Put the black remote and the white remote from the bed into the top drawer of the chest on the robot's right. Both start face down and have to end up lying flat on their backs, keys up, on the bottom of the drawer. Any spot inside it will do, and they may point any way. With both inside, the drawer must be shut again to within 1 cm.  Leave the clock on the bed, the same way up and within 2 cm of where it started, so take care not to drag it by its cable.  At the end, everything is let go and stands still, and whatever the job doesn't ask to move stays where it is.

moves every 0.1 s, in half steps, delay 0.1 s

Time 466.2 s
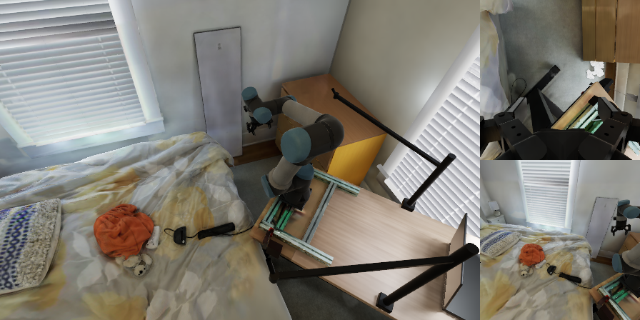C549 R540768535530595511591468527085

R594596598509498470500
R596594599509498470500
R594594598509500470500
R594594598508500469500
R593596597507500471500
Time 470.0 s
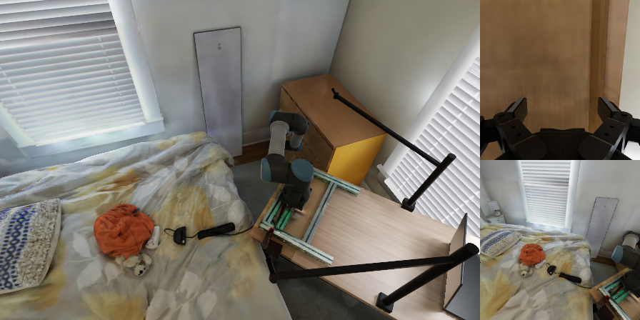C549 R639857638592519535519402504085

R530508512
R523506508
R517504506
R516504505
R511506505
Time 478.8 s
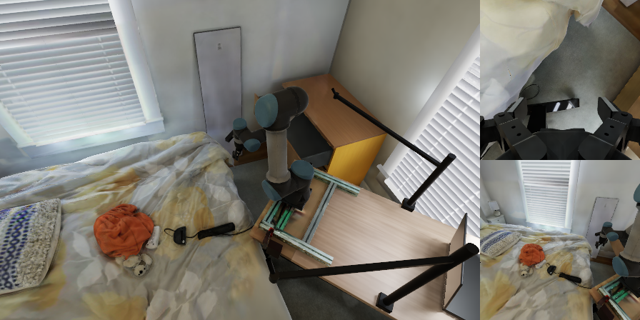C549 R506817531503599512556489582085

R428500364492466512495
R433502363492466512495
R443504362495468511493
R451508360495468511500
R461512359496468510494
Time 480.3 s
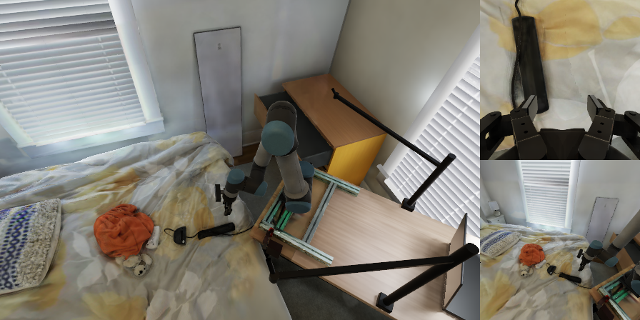C549 R485826439478598497486500599059

R501518420500482504500
R501510461499490502500
R500506481
hold
hold
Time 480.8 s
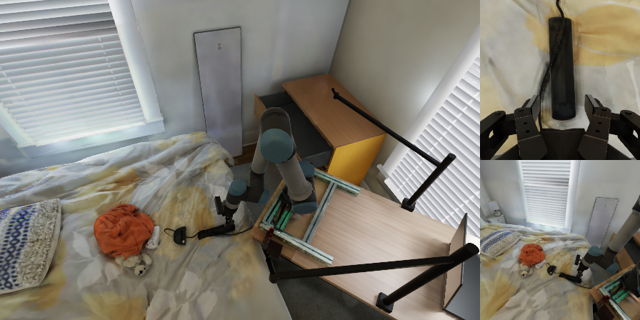C549 R485829427476597494476500597055

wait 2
R510522504498500499500
R516544508494498498500
R531574515488496497500
R536588518484494495500
R532584513489494495500
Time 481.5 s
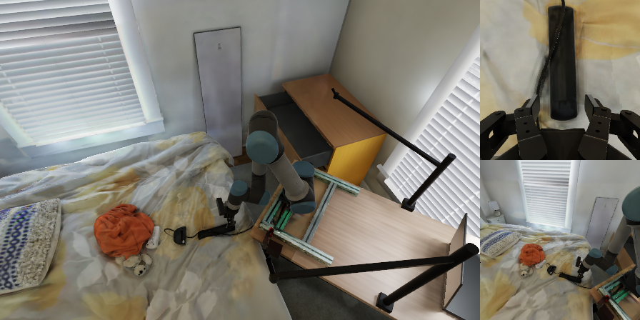C549 R488837428477597489475505597055

R520568506492496497500
R510548499
R506540499
R501526498
R503522499
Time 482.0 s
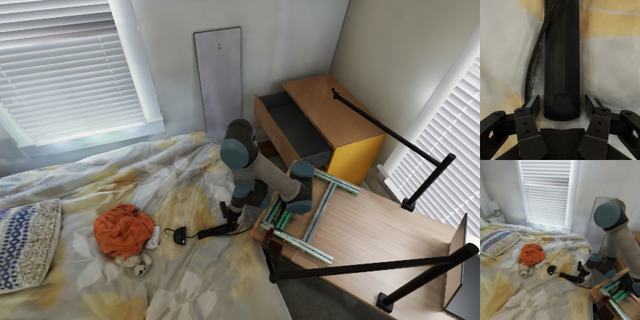C549 R492850429479597484473510596055

R503510499500500500460
R502506501500500500460
R500500500500500500460
R500500500500500500460
R501498498500500500460
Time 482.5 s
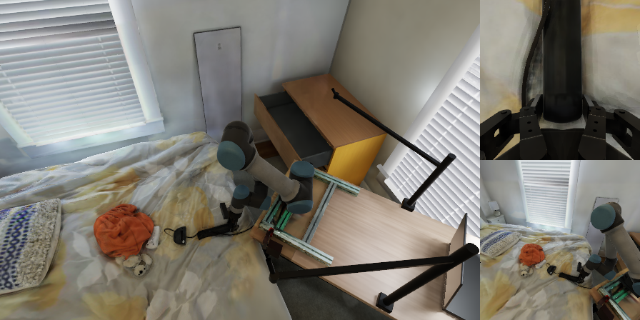C549 R492852429479597484473510596046

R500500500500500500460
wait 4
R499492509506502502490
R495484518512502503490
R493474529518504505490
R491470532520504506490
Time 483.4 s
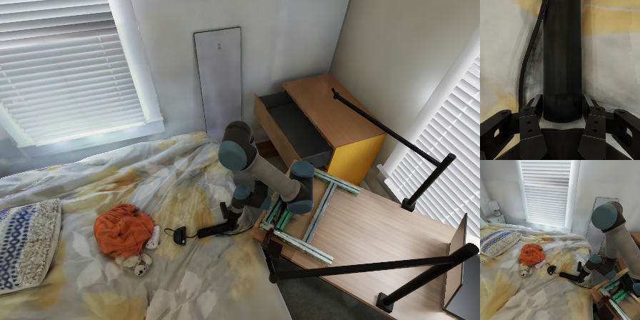C549 R491851431478597489473505596046

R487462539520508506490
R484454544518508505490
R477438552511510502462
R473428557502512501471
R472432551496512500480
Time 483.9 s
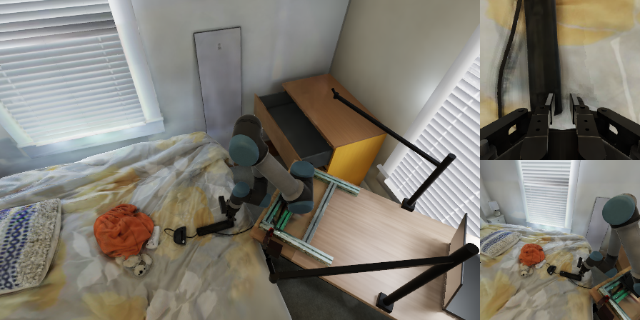C549 R488841441475597502479492597016

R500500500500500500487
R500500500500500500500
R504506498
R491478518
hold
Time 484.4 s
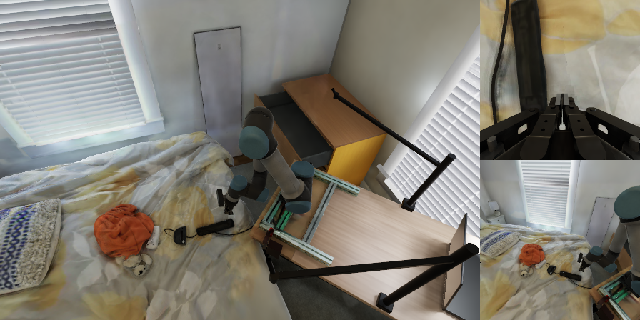C549 R486836445475597502482493598001

hold
R498494485498496499514
R497486472496494500514
R492474452494488498539
R490470444491486499527
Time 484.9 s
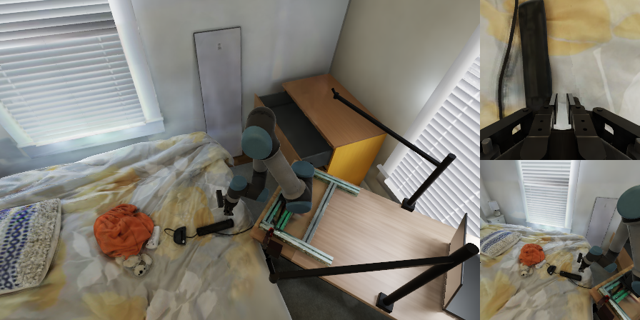C549 R485835441475597500480495598014

R488470445492486497539
R490476453492490497528
R493484474496494500516
R496492488
hold
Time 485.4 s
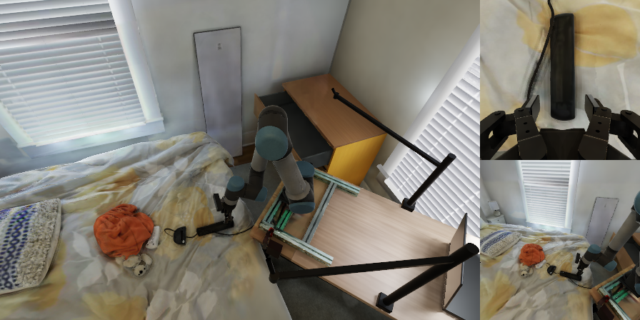C549 R484830432477597493472500596055

hold
hold
R510520499512500503500
R520542498523500508500
R534572498539500510500
R540586500545500512500
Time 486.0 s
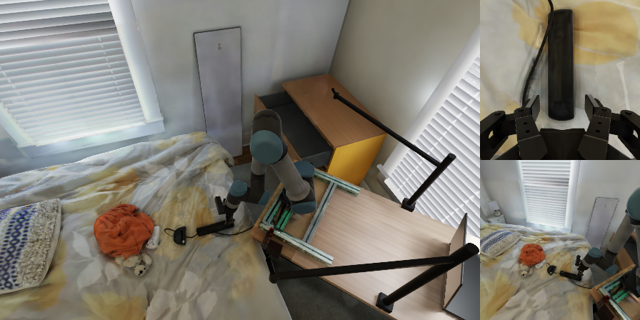C549 R485834432474596502472491596055

R534582503535500508500
R521568508520500506500
R505548510506500502500
R502538508
R498524506
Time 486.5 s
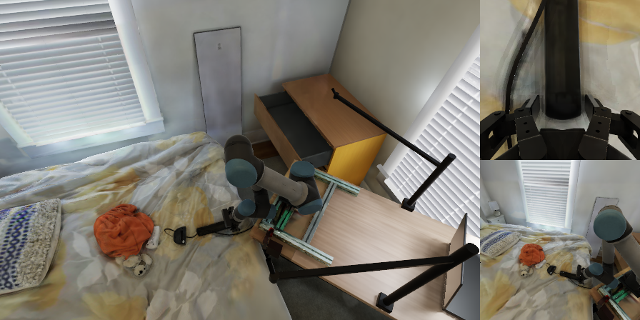C549 R490849433469593520473471592055

R498520506
R500512504
R501506503
hold
hold
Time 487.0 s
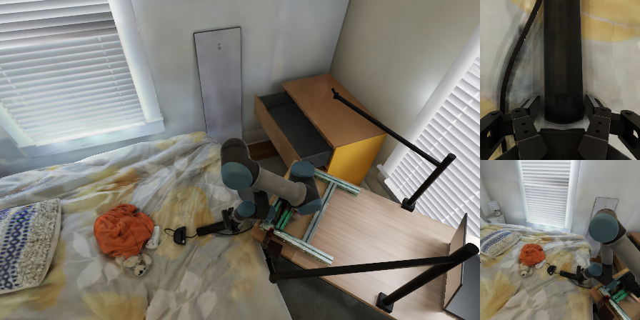C549 R490852434469593520473471592055

hold
R501502503500500500495
R500500504500500500495
R500500504500500500460
R501500503500500500460
R502500501500500500460
R504496500500502500460
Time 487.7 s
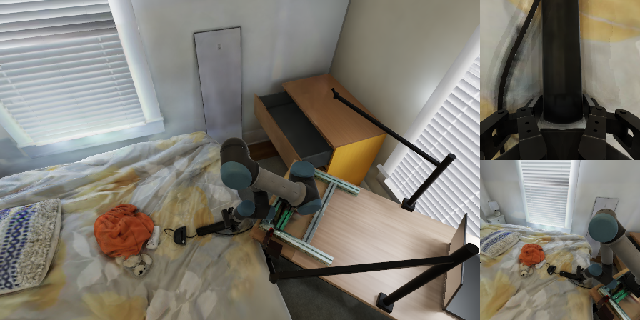C549 R490852434468593520473471592047

R503500499500500500460
R500500500500500500460
R500500500500500500460
hold
hold
